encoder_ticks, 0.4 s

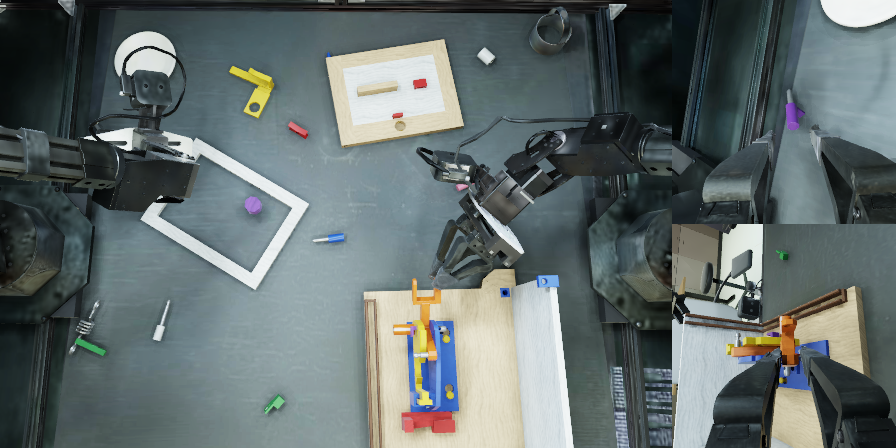R joints -27 -2 56 91 59 -76, -40 -129 121, -63 66 -42, 57 3 -82, 13. L joints 15 12 45 -141 -76 77, 168 341 49, 46 63 -62, 22 -76 -61, 27. Camera -122 3 857, 20 0 -98, 1 -100 0
1736,2025,2685,3080,2718,1181,13,2217,2185,2565,443,1185,2925,27

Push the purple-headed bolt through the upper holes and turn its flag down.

1736,2025,2685,3080,2718,1181,7,2249,2203,2575,459,1211,2913,28
